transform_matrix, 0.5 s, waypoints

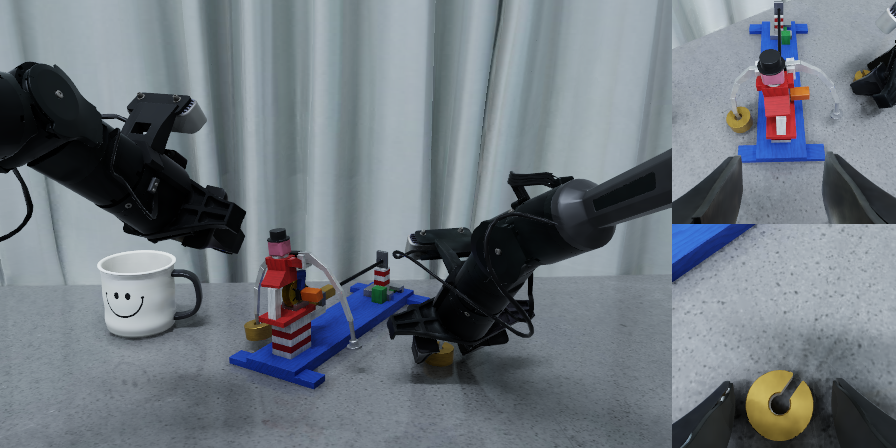R 460 -113 17, 62 17 -76, 25 -97 -1, 51. L 357 127 183, 67 -46 -59, -57 -82 0, 43. Camera -287 31 369, 96 -3 -27, -3 -100 0
right matrix: 0.742 0.246 0.624 0.460 0.181 -0.969 0.167 -0.113 0.646 -0.011 -0.763 0.017; gripper: 0.051
left matrix: 0.483 -0.568 0.666 0.357 -0.332 -0.823 -0.462 0.127 0.811 0.002 -0.586 0.183; gripper: 0.043

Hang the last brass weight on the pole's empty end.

right matrix: 0.742 0.246 0.623 0.460 0.181 -0.969 0.166 -0.113 0.645 -0.011 -0.764 0.017; gripper: 0.022
left matrix: 0.486 -0.565 0.667 0.358 -0.327 -0.825 -0.461 0.128 0.810 0.006 -0.586 0.182
